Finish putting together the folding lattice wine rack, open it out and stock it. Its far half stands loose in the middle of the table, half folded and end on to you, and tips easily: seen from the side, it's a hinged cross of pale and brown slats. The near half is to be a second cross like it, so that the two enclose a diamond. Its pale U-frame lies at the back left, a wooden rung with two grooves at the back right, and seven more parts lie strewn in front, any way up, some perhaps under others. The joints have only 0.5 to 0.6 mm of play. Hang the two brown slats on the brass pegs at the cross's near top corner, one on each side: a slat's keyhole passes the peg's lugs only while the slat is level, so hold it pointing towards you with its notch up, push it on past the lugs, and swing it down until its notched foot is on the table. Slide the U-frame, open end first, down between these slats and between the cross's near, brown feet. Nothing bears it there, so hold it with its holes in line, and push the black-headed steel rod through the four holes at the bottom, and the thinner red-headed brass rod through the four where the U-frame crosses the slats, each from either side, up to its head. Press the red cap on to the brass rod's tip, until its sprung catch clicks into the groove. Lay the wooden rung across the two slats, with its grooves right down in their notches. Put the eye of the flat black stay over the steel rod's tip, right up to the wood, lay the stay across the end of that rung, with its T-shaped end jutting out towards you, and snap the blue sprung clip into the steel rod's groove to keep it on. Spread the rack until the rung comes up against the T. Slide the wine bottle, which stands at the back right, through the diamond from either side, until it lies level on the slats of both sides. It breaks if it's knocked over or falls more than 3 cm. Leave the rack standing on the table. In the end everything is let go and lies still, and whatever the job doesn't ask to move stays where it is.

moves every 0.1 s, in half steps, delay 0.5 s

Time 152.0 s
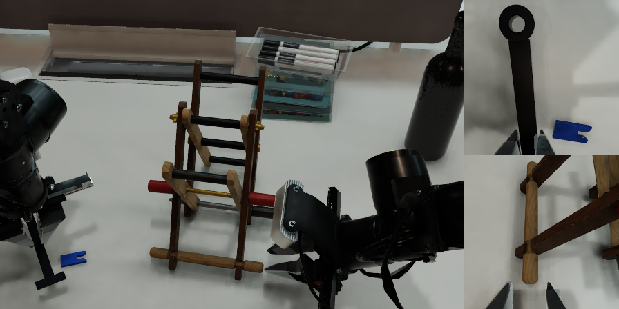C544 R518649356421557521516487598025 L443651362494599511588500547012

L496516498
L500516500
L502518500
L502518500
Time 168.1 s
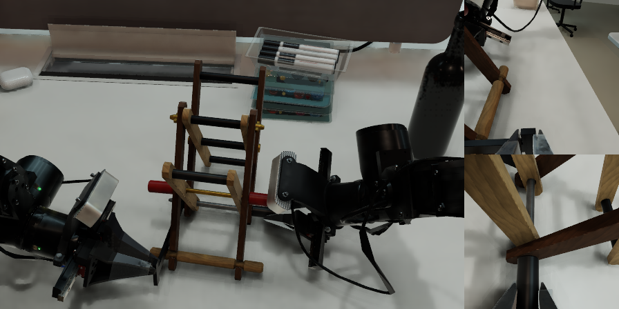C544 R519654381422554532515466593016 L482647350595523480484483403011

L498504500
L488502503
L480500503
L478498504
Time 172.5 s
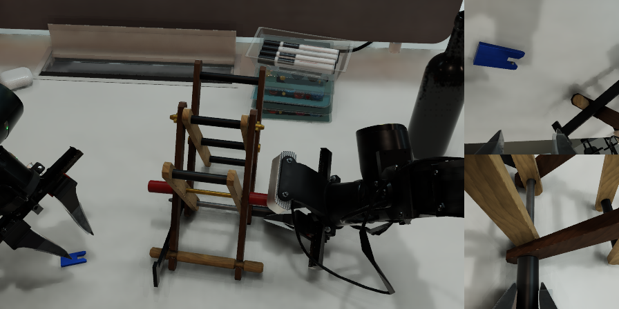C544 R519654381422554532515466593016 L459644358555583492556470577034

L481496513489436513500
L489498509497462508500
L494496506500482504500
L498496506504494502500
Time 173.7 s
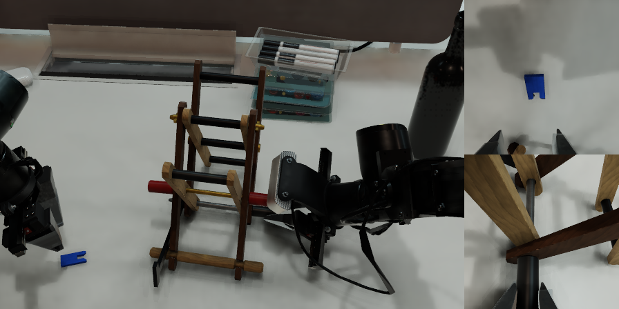C544 R519654381422554532515466593016 L452644362531595507475501597034

hold
L500524500
L500542500
L500540502
L500536504
L500532502
L500532500
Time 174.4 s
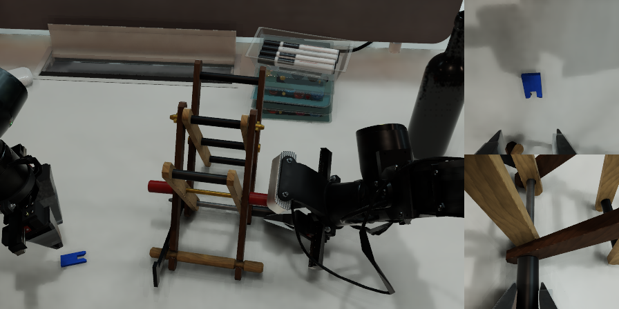C544 R519654381422554532515466593016 L452644363531595508474500597034

L500522500
L500518502
L500518502
L500520500
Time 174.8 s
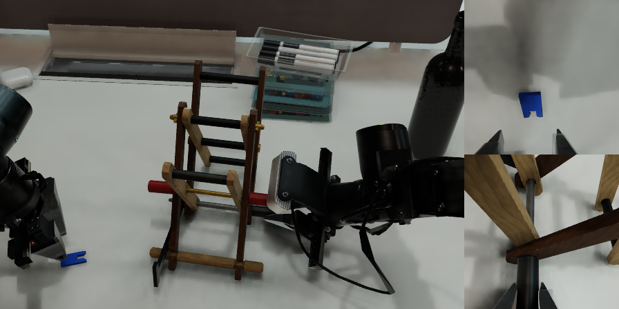C544 R519654381422554532515466593016 L452650363531595509474499597034

L500520498
L500522498
L500518500
L500512500
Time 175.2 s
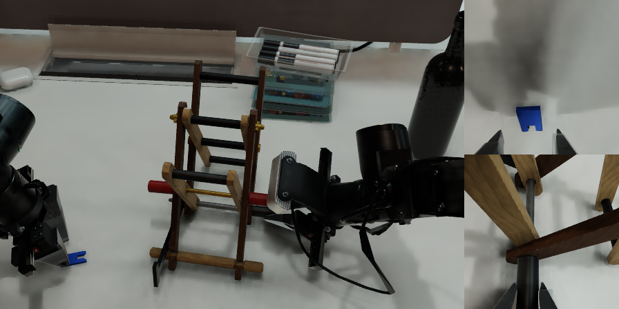C544 R519654381422554532515466593016 L452654363531595509474499597034

L500508500
L500508498
L500508498
L500504498
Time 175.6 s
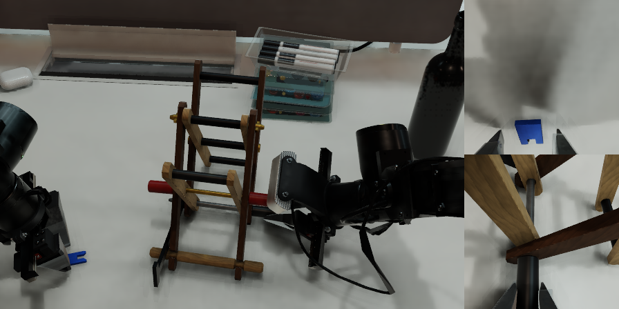C544 R519654381422554532515466593016 L452657363531595509474499597034

hold
hold
L500502500498500500466
L500502500498502500466
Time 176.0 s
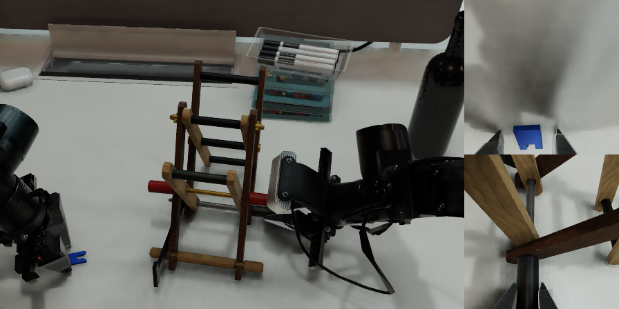C544 R519654381422554532515466593016 L452657363531595509474499597034

L498502502500500502480
L498502500500500502485
L498502500500500502485
L498502500500500502485
L498484500
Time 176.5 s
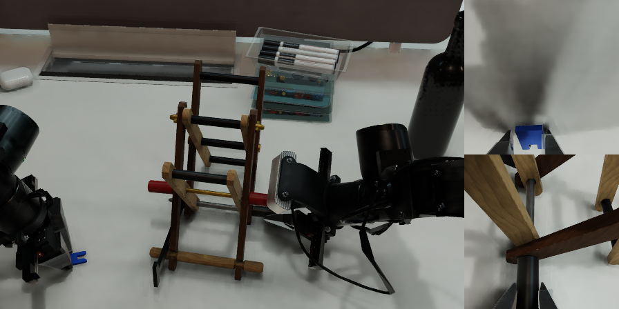C544 R519654381422554532515466593016 L452657363532594508474500597019

L498468500
L498444498
L502422498
L504440500
L504472496
L502490494
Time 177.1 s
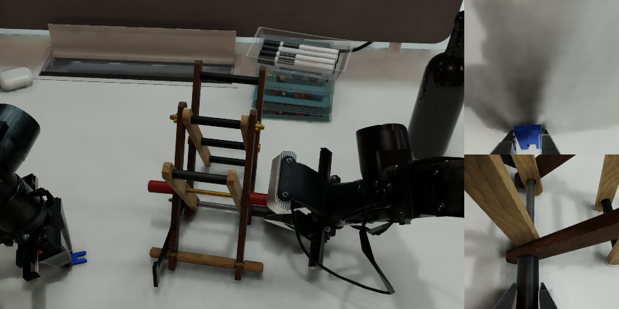C544 R519654381422554532515466593016 L452657363530595508474500597017

L504490496
L504490496
L504490498
L504492500
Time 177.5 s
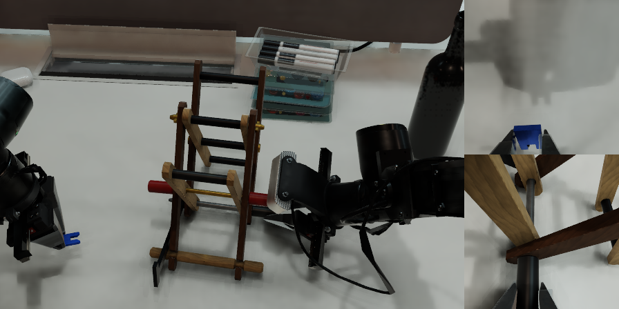C544 R519654381422554532515466593016 L451648364530595508474499597017

L504492500
L502494500
L502496500
hold
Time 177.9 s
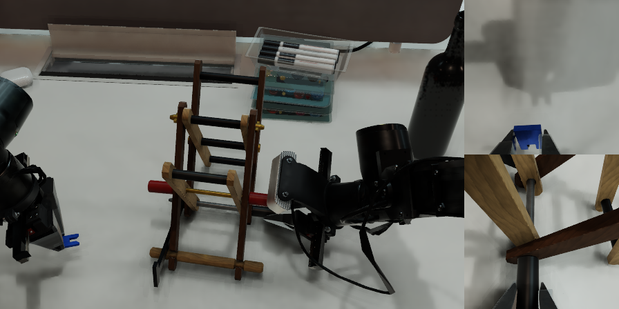C544 R519654381422554532515466593016 L451648363529595508474500597017

hold
hold
L509498507508526495490
L517498513513552491490
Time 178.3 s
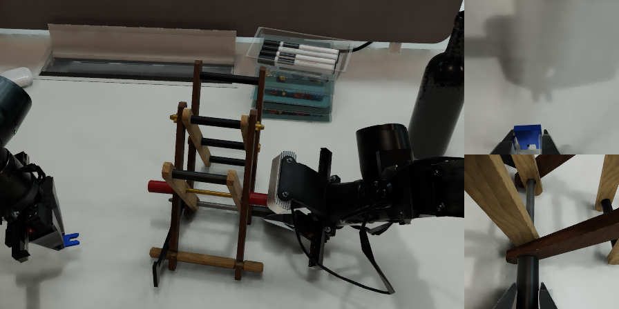C544 R519654381422554532515466593016 L452647363530595508475500597017

L523500514517568487490
L521506511519570487490
L521504511523570486490
L523502512525570486490
L523502512527570484490
L523502512529570484490
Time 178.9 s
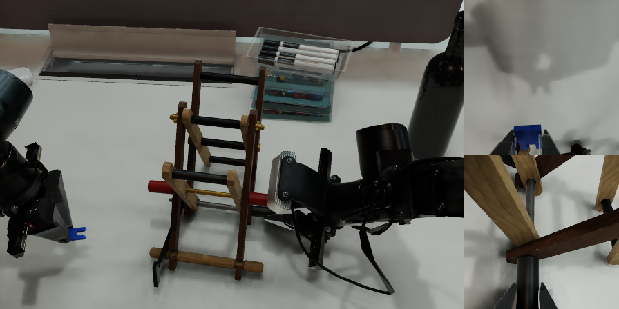C544 R519654381422554532515466593016 L454645364536593507493495600017

L521502513531568484490
L523500512533566482490
L523500512535564480490
L523500512537564479490
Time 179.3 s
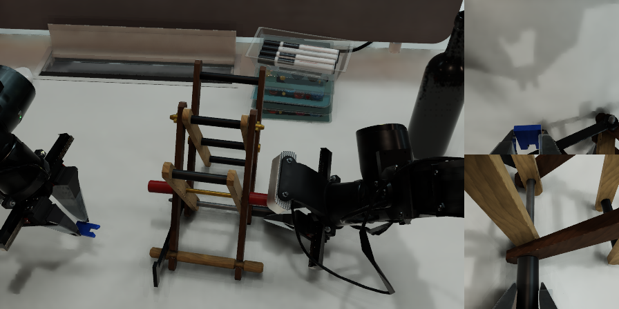C544 R519654381422554532515466593016 L458645366545589503529482594017

L523502512539562479490
L525500512541562479490
L525500512543560477490
L525498512545558477490
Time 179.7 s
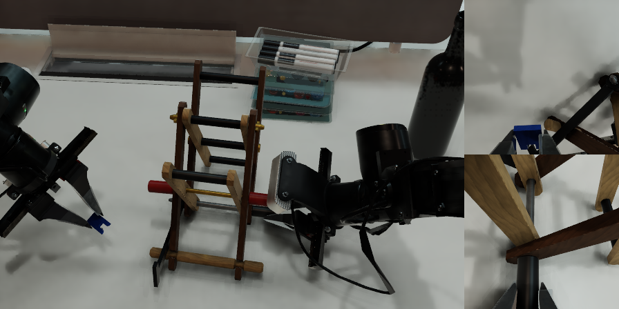C544 R519654381422554532515466593016 L462645368556583498563459566017

L523500512546556475490
L523498512546556475490
L525498514548554475490
L525498512550552472490
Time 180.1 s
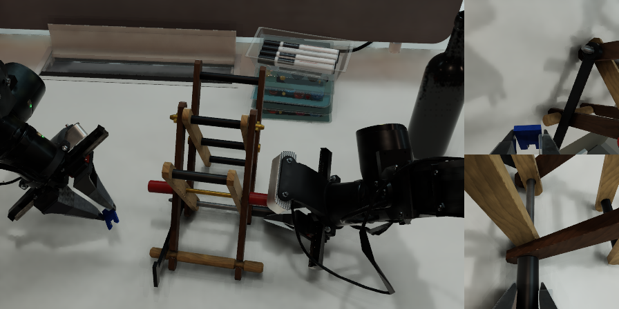C544 R519654381422554532515466593016 L465645371565576494574439527017

L525498512552550472490
L525496512554548472490
L525496514554546470490
L527496514556544470490
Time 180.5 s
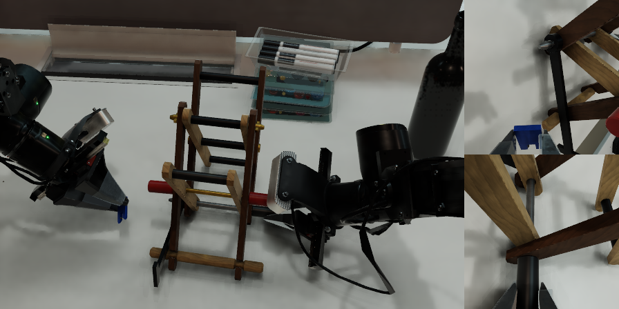C544 R519654381422554532515466593016 L468645373572569491568427489017

L525496512556542470490
L525494512558540468490
L525494512560538468490
L527496512560536468490
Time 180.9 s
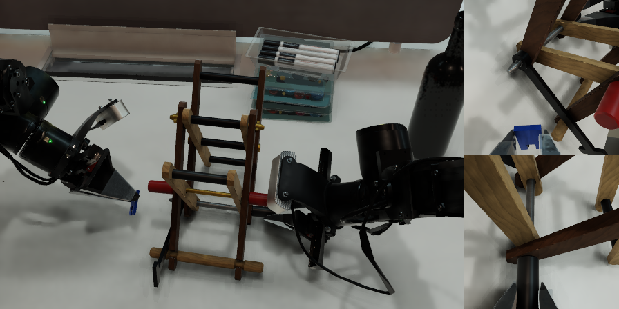C544 R519654381422554532515466593016 L472645377580559488543430443017

L527494512560532468490
L527494510558530468490
L527498510550524472490
L526500506542520475490
